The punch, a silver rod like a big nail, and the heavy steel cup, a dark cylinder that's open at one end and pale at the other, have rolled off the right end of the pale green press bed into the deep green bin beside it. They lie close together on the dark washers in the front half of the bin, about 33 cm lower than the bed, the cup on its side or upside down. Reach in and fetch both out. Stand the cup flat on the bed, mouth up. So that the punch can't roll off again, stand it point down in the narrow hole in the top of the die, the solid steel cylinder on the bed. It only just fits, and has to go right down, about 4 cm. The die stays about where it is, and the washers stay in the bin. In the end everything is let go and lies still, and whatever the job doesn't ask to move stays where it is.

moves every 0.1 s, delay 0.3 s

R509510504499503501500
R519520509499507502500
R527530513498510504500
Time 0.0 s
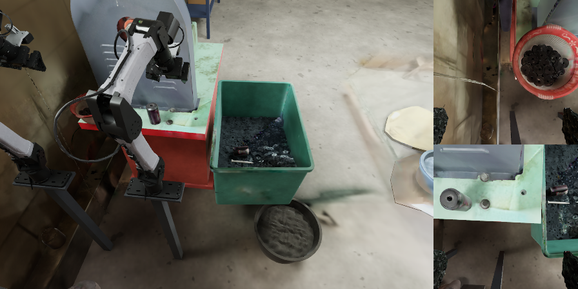C549 R459632439503589545600501490094 L328628455503587549599502489094

R531533516499512505500
R529531518501511505500
R528529519502511505500
R527529519503511505500
R529530520503512505500
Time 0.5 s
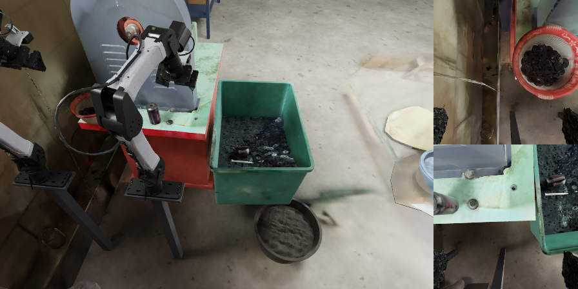C549 R467641441505592540598503481094 L328628455503587549599502489094

R521522515503509504500
R521521516503510504500
R523523516503510504500
R527530516502512505500
R521526512502510505500
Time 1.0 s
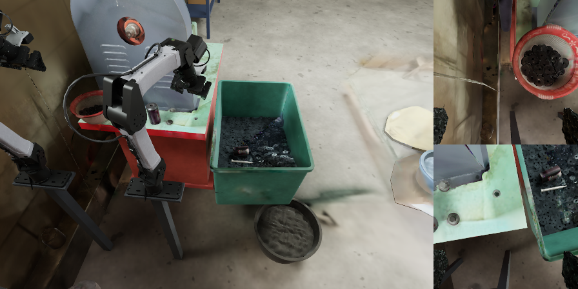C549 R477653446507592538594507468094 L328628455503587549599502489094

R521525513502510505495
R523524514503510504495
R528531516503512505500
R521526511502509505500
R521527512502509505500
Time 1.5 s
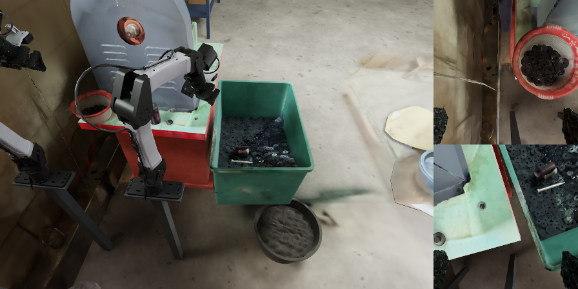C549 R485663450508592537589510456091 L328628455503587549599502489094

R523526513503510504500
R528532514503512505500
R521527510502510505500
R521527510502510505494
R522528512503510505494
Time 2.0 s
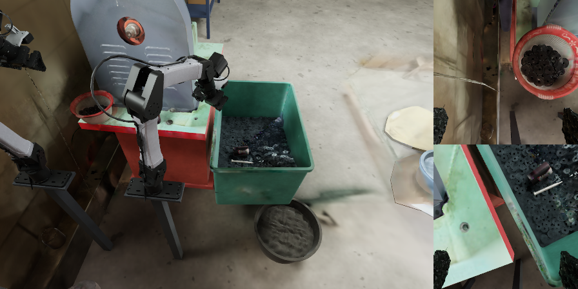C549 R495674455509593537583513446090 L328628455503587549599502489094

R526534513503512505500
R521526510503510504500
R522524512503510504500
R524524514504511503500
R528531515504512504500
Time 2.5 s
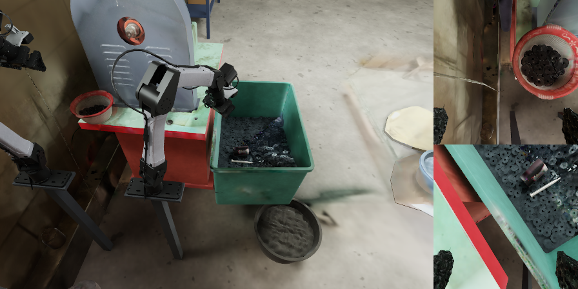C549 R503686458509593535575517436084 L328628455503587549599502489094

R524522513504510503500
R525519515505510502500
R527518519506511501500
R531526521505513502500
R524523515504511502500
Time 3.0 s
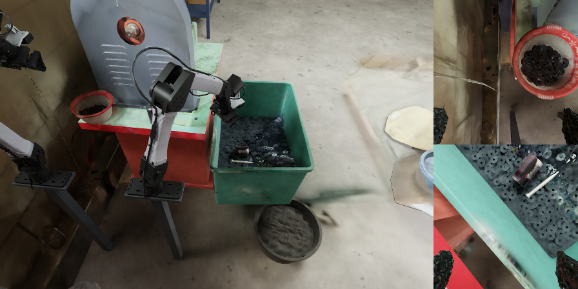C549 R509699460509594533566519428084 L328628455503587549599502489094

R523525512504511502500
R525524513504512502500
R529531516504513502500
R524525513504511501500
R522527511504512501500
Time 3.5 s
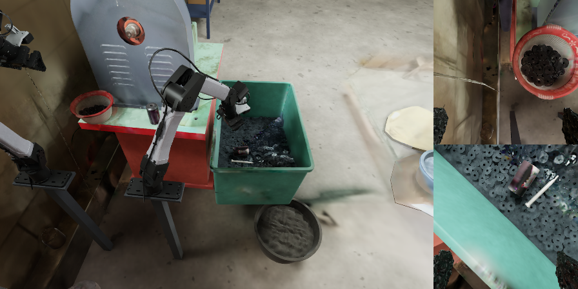C549 R516710464510593534557522421084 L328628455503587549599502489094

R523527512504512501500
R527534514504514500500
R523528510503511500500
R521529508503512500500
R523529510504513499500
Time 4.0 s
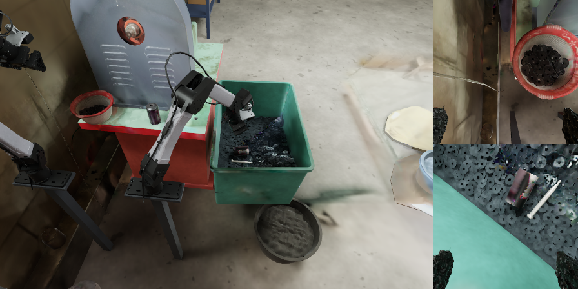C549 R522722469512593535546526415084 L328628455503587549599502489094

R528535513504514498500
R523528508503511498500
R521531506502512498500
R522531506503513498500
R524528508503512497500
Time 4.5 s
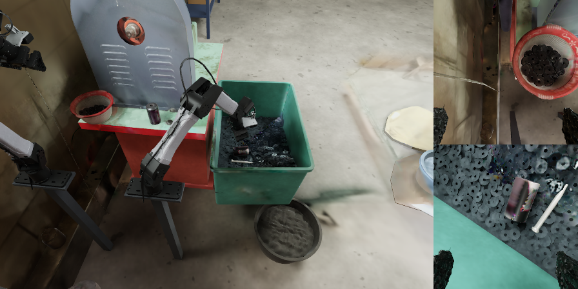C549 R527735473514592537535530411084 L328628455503587549599502489094

R521533506503512497500
R519532505502512497500
R518523505502510497500
R517521505502509497500
R515518505502509497500
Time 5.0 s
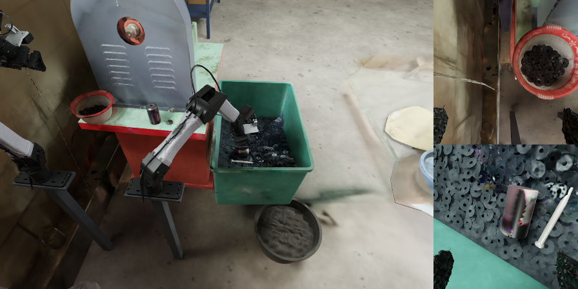C549 R530748476518591537525533409084 L328628455503587549599502489094

R514517505501508497500
R511518503500507497500
R509516502500506498500
R509514502500506497500
R509512502500505497500
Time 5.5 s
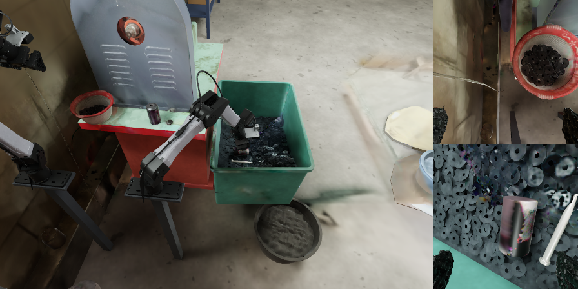C549 R534755478522590538518535408084 L328628455503587549599502489094

R508512502500505497500
R508512502500505498500
R507513502500505498500
R506511502500504498500
R505509501499503498500
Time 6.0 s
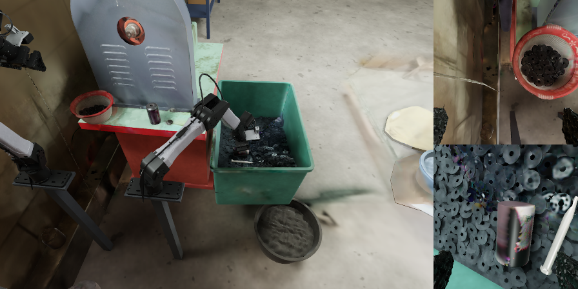C549 R535759478524590538514535407084 L328628455503587549599502489094

R504507501499503498500
R505505501499502498500
R504505501499502498500
R503506501499502498500
R502506500
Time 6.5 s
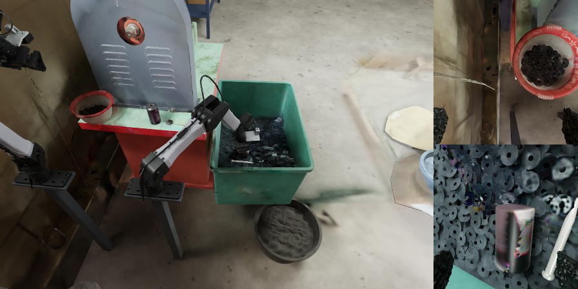C549 R536761478525589538512536407084 L328628455503587549599502489094

R500505499
hold
R502499500
R502498501
R501498501
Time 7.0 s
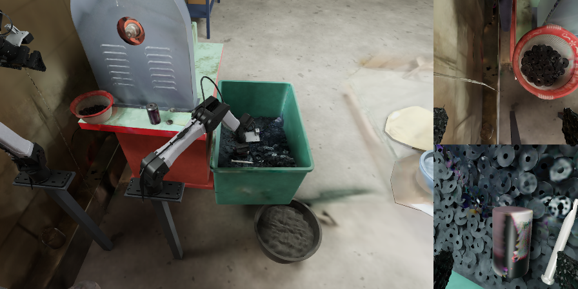C549 R536762478526589536511534407084 L328628455503587549599502489094

R501498501
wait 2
R502509503
R504520506501499500500
R505533508502499500500
R501541505
R498533501
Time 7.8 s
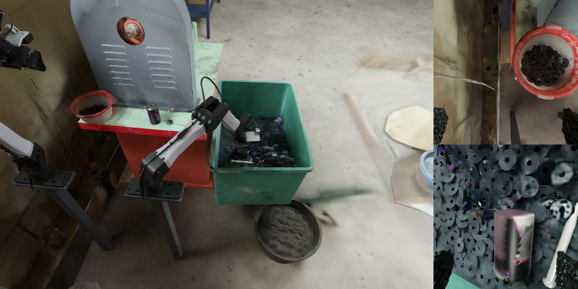C549 R538763480528589537511535407084 L328628455503587549599502489094

R498526501500499502500
R500518503
R501517505501499502500
R496515500500499503500
R492518496498499505500
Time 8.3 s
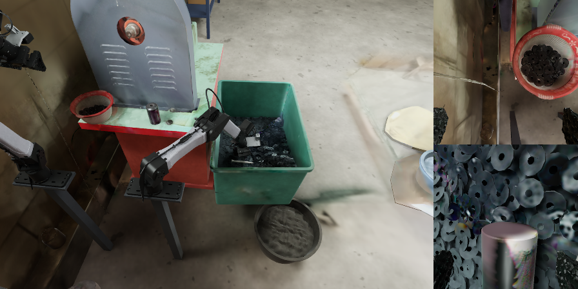C549 R540775482530587539512537408084 L328628455503587549599502489094

R491518495497499505500
R493518497498499505500
R492517496498499505500
R491515494497499505500
R490515494497499505500
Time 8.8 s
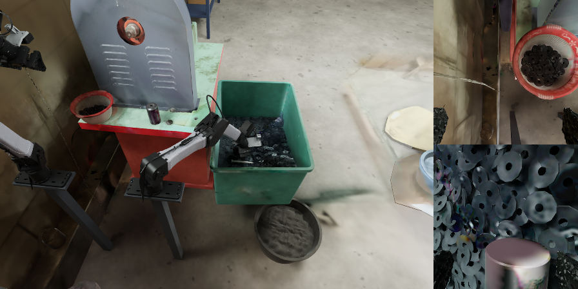C549 R543778485532585541513539409084 L328628455503587549599502489094

R491515496497499505500
R492514496498499505500
R491512495498499505500
R489511493497499505500
R490509494497499505500
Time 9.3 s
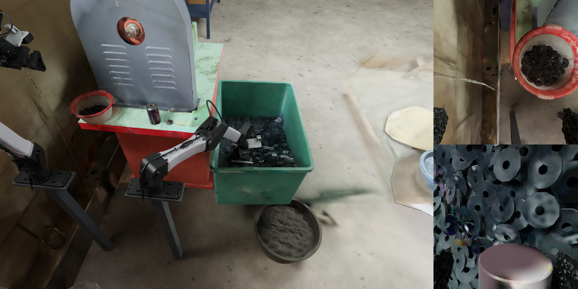C549 R543781486532585541513539409084 L328628455503587549599502489094

R491508494498499505500
R491508495498499504460
R491507495498499504460
R492507496499499503460
R493505498499499503460
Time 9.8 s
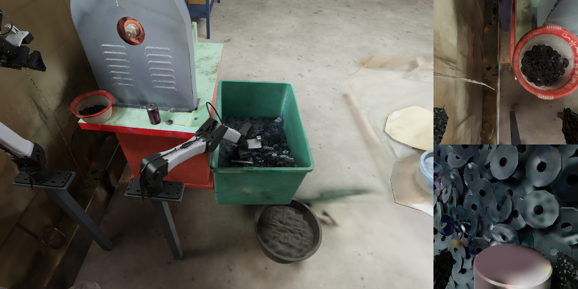C549 R543782486531586540512539409075 L328628455503587549599502489094

R494505497499499503460
R494505497499499503460
R494504498
R494504498
R495504498
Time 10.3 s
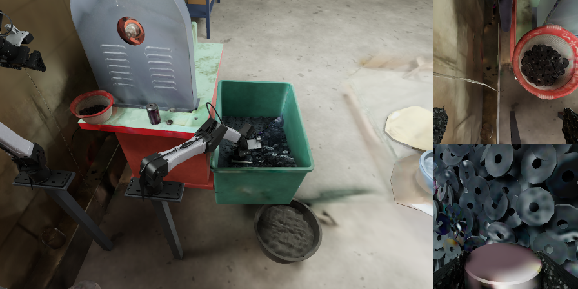C549 R543783485530587540512538408054 L328628455503587549599502489094

R496504498
R496503498
R496503498
R496503498
R497503498
R495492495
R494482492
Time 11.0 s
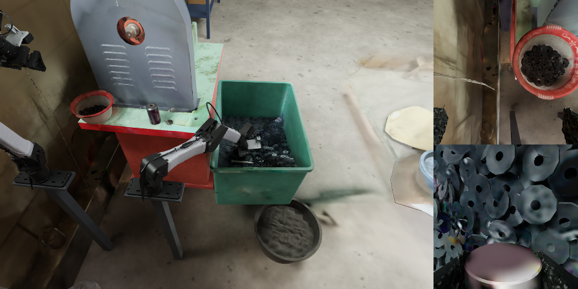C549 R542783485529587540512538408054 L328628455503587549599502489094

R496464488499500504490
R498446488499499507490
R497449500501498507490
R496450518504495504490
R497453532507493501490
R508450537510494496490
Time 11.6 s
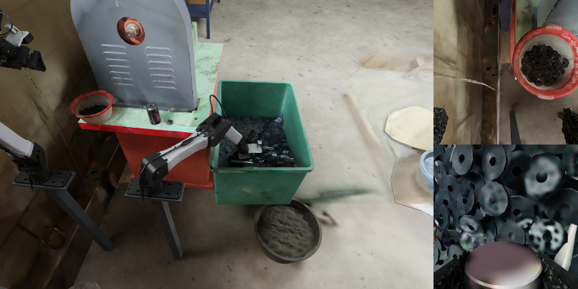C549 R542781474528590534505534406054 L328628455503587549599502489094

R518449535510497493490
R526448532510499491490
R529448531510500490490
R530448530510500490490
R530449531510500490490
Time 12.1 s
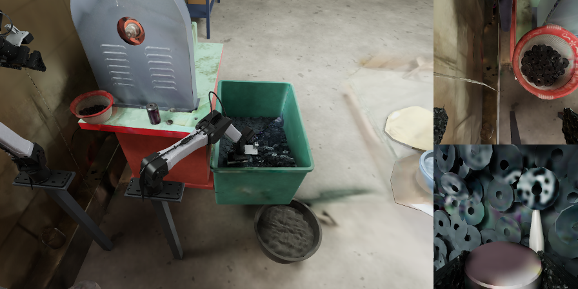C549 R533782473516594531506531405054 L328628455503587549599502489094

R530451531510500490490
R528457528509500490490
R522467522508500492490
R516480515506500494490
R509493508503500496490
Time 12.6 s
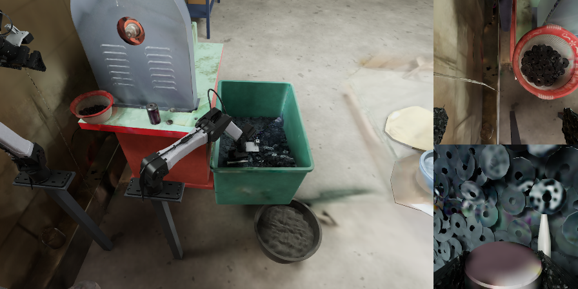C549 R536777476518592534507533406054 L328628455503587549599502489094

R503502502
R501504500
R501504500
R502498499501500501490 L510501502503504499494
R502492498 L519503503505509498494
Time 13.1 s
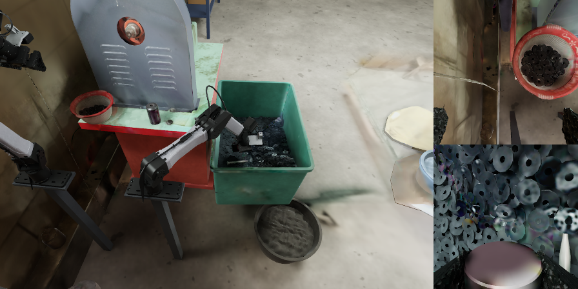C549 R540769480523589539509538408054 L328628455503587549599502489094

R502481496502500504490 L533504505509515496500
R502471496503499506490 L542501507513520494500
R502458492503499509490 L549497509516523492500
R503448488503500511490 L551495511518524492500
R503459487502500509490 L539493510515519493500
R499461484502500510490 L536492509514518493500
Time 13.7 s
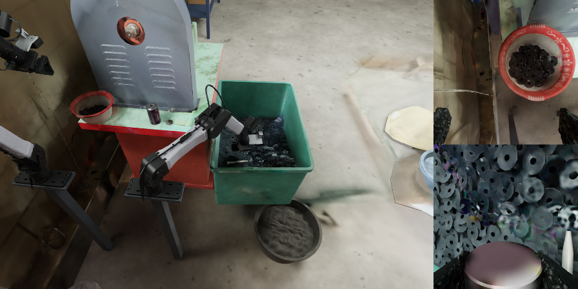C549 R540766481520589540509539409054 L336633456512585551597500477088

R492465480501499513490 L536491509515517493500
R484471476499498516490 L538494506514518493500
R481468475499498517490 L539493504514518493500
R481463477501498517490 L537491505514518493500
R480457477502498518490 L538492504514518493500
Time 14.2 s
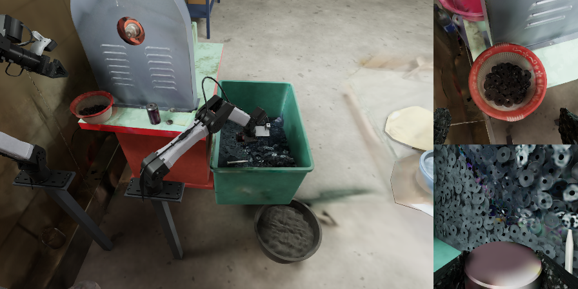C549 R545748480517587546506545411054 L350635458529577556590498457088

R482465481502498515490 L530491503513515494500
R480464481503498516490 L530491501513515494500
R475465480503498517490 L532490501514516494500
R469464477503498520490 L537492500514518493500
R470472479502498518490 L530491500512515494500
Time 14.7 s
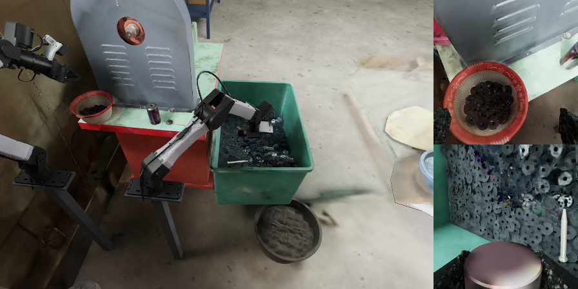C549 R545733475508587548502548412054 L361637459543570557582498442088

R469469479503498518490 L530491500512515494500
R467466479504498519490 L532490499513516493500
R462462477504498521490 L537493497514518493500
R465468480504498519490 L530491497512515493500
R463467481504498519490 L530489497513515493500
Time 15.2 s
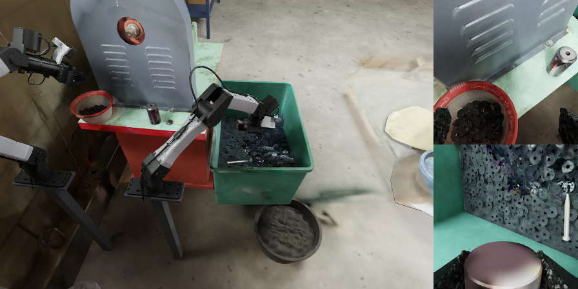C549 R543720472501586552498552414054 L370639460554563556572500431088

R459467480505497521490 L532489498514516493500
R453466478505497523490 L536493496514518493500
R455474480504497522490 L530492496512515493500
R452473480504497522490 L530493497512515493500
R449472481504497523490 L532495498512516493500
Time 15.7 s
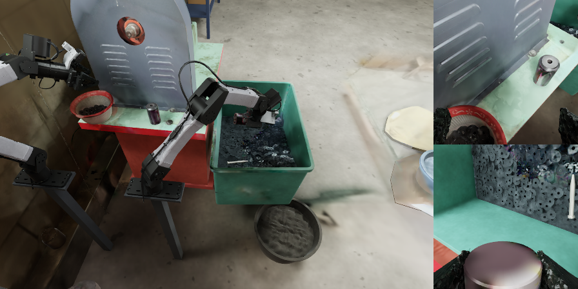C549 R538705468494583556495555417054 L381641459565555552560503420088

R444470478504497524490 L537499496512518493500
R449475481503498523490 L530498497510515494500
R446475481503497524490 L530496496511515494500
R443476481504497525490 L531495495512516494500
R436476479503496527490 L536498493513518493500
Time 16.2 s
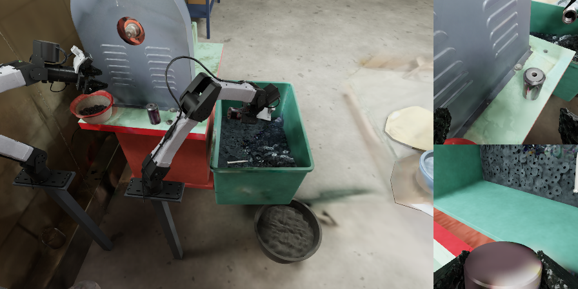C549 R530694463487580558492558419054 L390642458576546546548508413088

R441481481502497526490 L529498494510515494500
R440481483502497526490 L528497494511515494500
R436481485503496526490 L530495493512516493500
R428481484502495528490 L534499491513518493500
R435485485501496527490 L528500491510516494500
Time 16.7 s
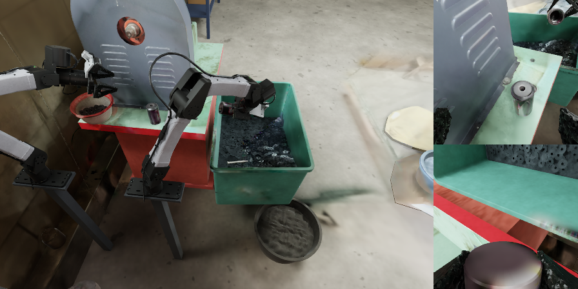C549 R520684459479578560490559420054 L400644458584539538535514408088

R431485488501495528490 L527499491511515494500
R428486490501495529490 L528497490512516493500
R423486488501494530490 L532500488512518493500
R430488488500495529490 L526501489510515494500
R429488489500495530490 L525500489511515493500
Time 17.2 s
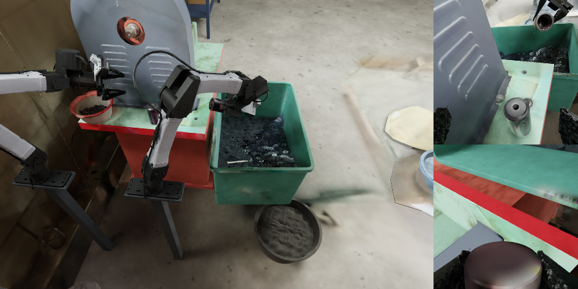C549 R509677456473575560489560421054 L410646457590532529522522405088

R428488490500496530490 L526498488512516492500
R423489489499495532490 L530501487512517492500
R432490490498496531490 L524501488510515494500
R432489492498497532490 L523497488510514494500
R431490491497497532490 L522493489512514493500
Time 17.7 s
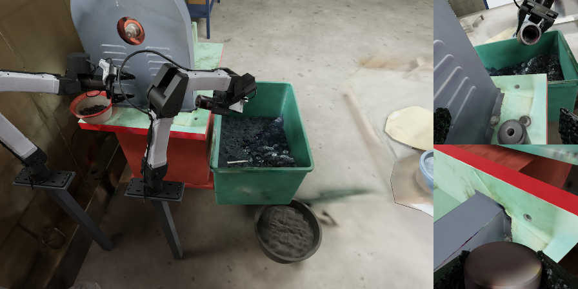C549 R494672456463572559491560421054 L419649455595524517509530405088

R430492489496497532490 L524493489511514493500
R430490492497497532490 L522492491511513493500
R436490493497498532490 L519488493510511492500
R442492492496499531490 L516486494510510493500
R449493493495499529490 L512486495508508494500
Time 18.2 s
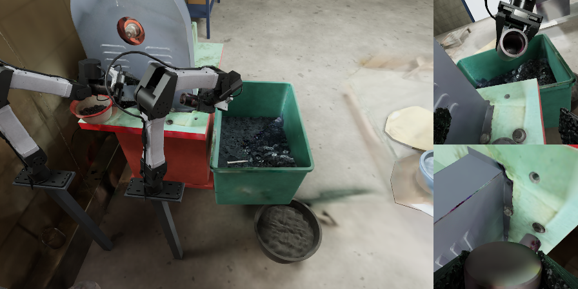C549 R477669456453568556492560421054 L426654452598521506498535406088

R455494493495499528490 L509486496507506495500
R459495492495499527490 L507487496505505496500
R461496490495500527490 L507489496504505496500
R465496489494500526490 L507489496504505497500
R466496489494500525490 L507490496504505497500
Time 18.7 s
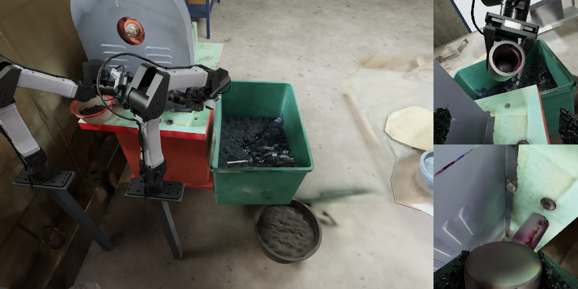C549 R465667457445564554491560420054 L430653451598517501494540409088

R466495490494500525490 L505492497503504497500
R465495489495500525490 L502496497502502498500
R463495489494499526490
R466496488494499525490
R470497488494500525490
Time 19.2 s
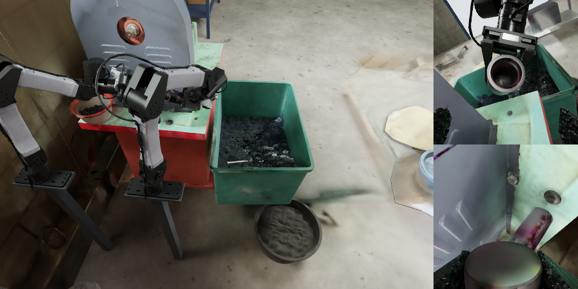C549 R462667458444563554491560420054 L431651451599514498492544410088

R473497488494500524490
R474497487494500524490
R474497488494500524490
R474497488494500524490
R476496489494500522490
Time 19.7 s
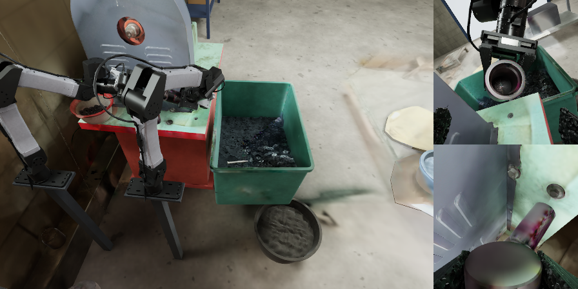C549 R460667458442562553490560420054 L431650450599513498492544411088

R480495491495500519490
R483494493497500517490
R486495494497500514490
R489496496498500511490
R493497498498500508490
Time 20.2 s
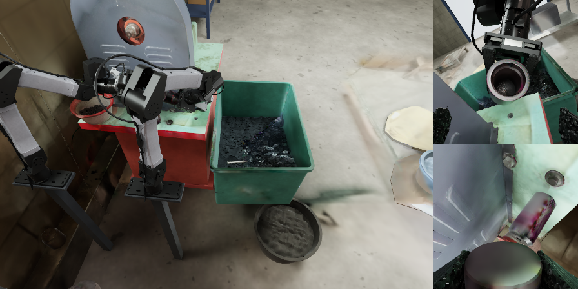C549 R457667457437558552485557419054 L431650450599513498492544411088

R496499499499500505490
R498501499499500503490
hold
hold
hold
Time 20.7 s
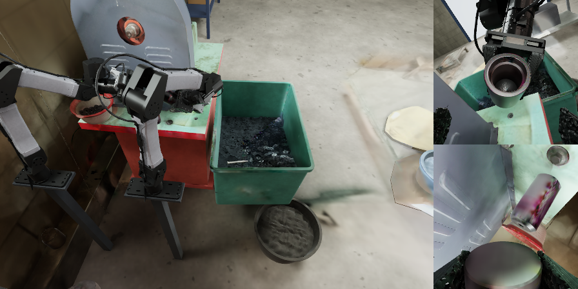C549 R453665456431552551479554418054 L431650450599513498492544411088

hold
hold
hold
hold
L510501500500499501500
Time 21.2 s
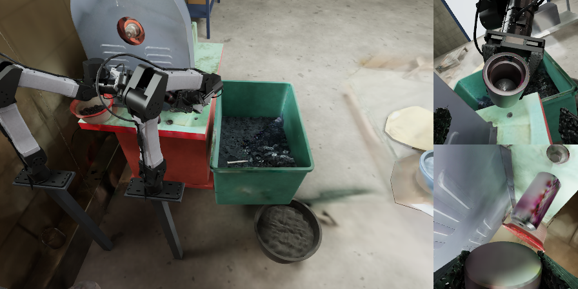C549 R453665455431551551478553418054 L431650450599514498492544411088

L520502500500499502500
L530503500501498503500
L534503505501497503500
L526502509501496503500
L522502511500495503500
L519503510500495503500
L520502509500496503500
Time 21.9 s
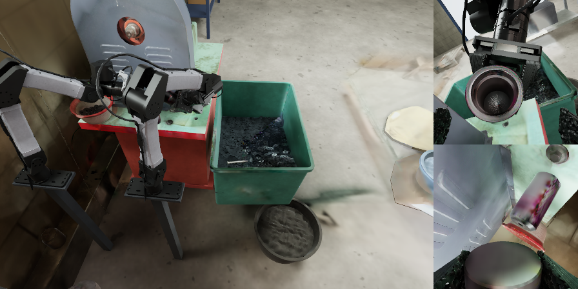C549 R453665455431551551478553418054 L440652447599515496490545411088

L514502508500497502500
L512501509500497502500
L511501508500497502500
L513500507
L513500506
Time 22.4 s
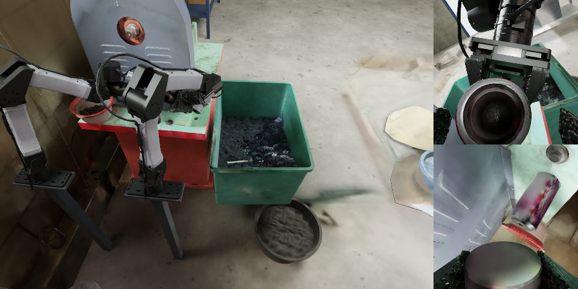C549 R453665455431551551478553418054 L446653447598518499491545411088

L513501507
L513501507
L511501507
L508500507
L506499507
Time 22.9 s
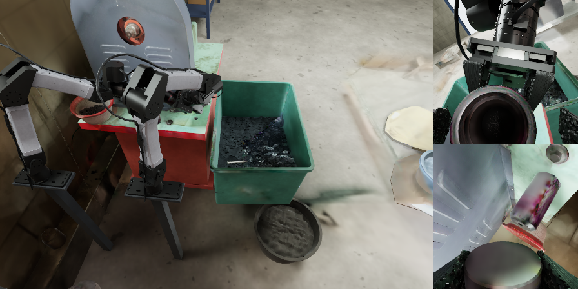C549 R453665455431551551478553418054 L449653448598518501492546411088

L505498507500498501460
L505498507500498501460
L504499505500499501460
L502501501499500501460
L502501501499500501460
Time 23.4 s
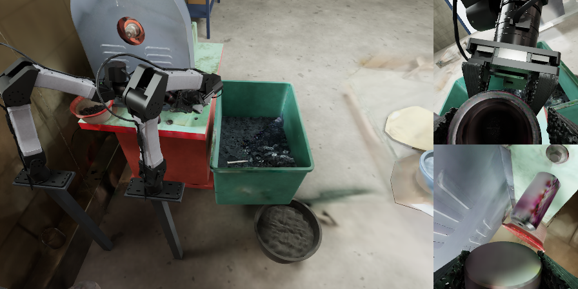C549 R453666455431551551478553418054 L450653448598519502493546412062

L501500501500500501460
hold
hold
hold
hold
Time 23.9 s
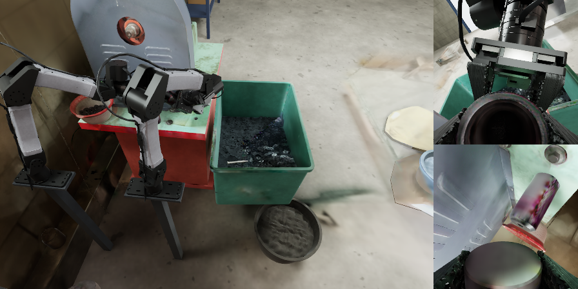C549 R454666455431551551477552418054 L451653449598520502492545411053

R499504501 L500494500
R500508501 L500487500
R500508501501499499540 L500487500
R500507501502498498540 L500486500
R501506501502498497533 L500483500502500496490
R505512499499499493500 L502464500507501490490
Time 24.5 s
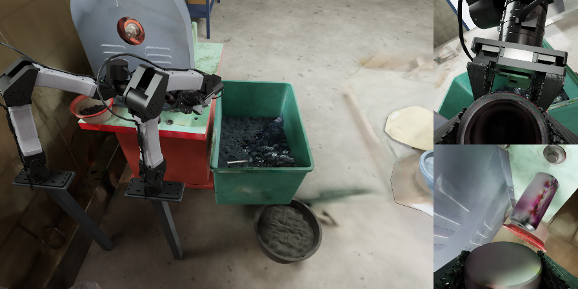C549 R453666455431550551476551417057 L451654449597522501491544411053

R507512500500499493500 L503451496509504486490
R508513500499500492500 L504449495510505485490
R508513500499500492500 L504449494510505485490
R517506492498500492500 L504450495510505485490
R527499485498500492500 L504450495510505485490
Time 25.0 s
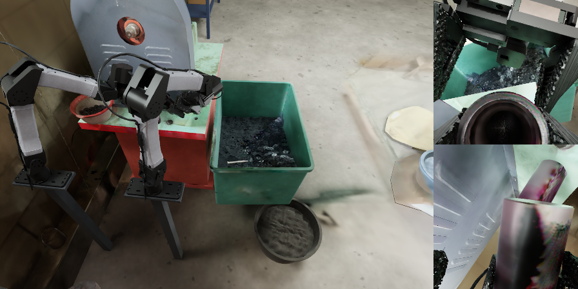C549 R451664455428545552474552418094 L450663451594534504491536407053

R539497480497500490500 L504451495510505485490
R546497478494500489500 L504454498510503486490
R539504474489499490500 L504462504510500488490
R534516475485498491500 L505474508509498490490
R534525478484498491500 L505484510507497493490
R537531481483499490500 L504490509505497495490
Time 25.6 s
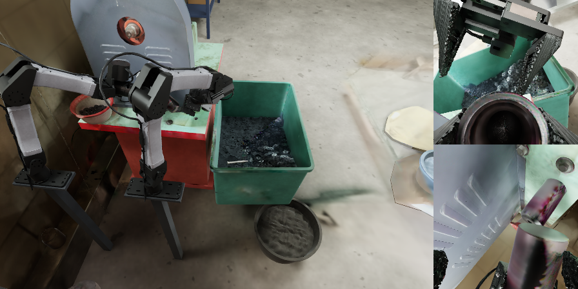C549 R464660453434548557477560423094 L450656447596528498488538408053

R528528483485499492500 L503494508504497497490
R528529485485499491484 L506497508502496499490
R530532488485498490484 L509501508500494502490
R537537490485499489492 L511502508498494503490
R531534489487499491500 L511503507498495504490
